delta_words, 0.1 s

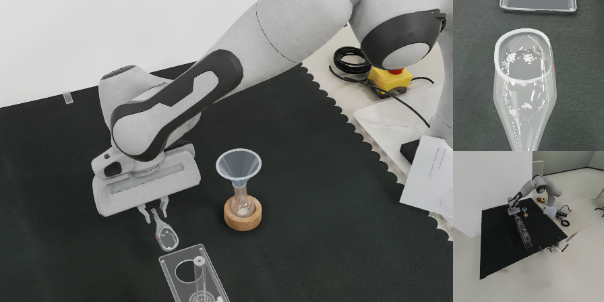R -136 885 754, 19 91 -38, -90 1 -43, 9. Camera 958, 0 69 72, 100 0 0

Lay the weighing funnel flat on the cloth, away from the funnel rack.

R right 14 down 37 near 13 tipaway 0 close 5
